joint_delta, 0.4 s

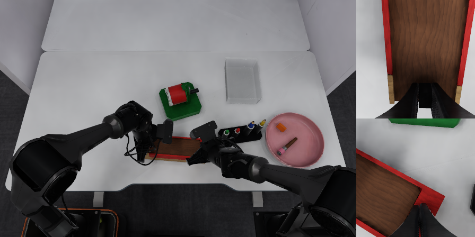R joints 51 93 -36 -55 16 74, 249 -87 80, 46 22 -86, 43 -90 0, 0. L joints -35 108 -64 -1 51 57, 261 102 75, 0 0 -100, -100 8 0, 12. Camera -4 -4 876, 41 0 -91, 0 -100 0

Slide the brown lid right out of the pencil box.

R501506500522507483500 L510495508500497510495
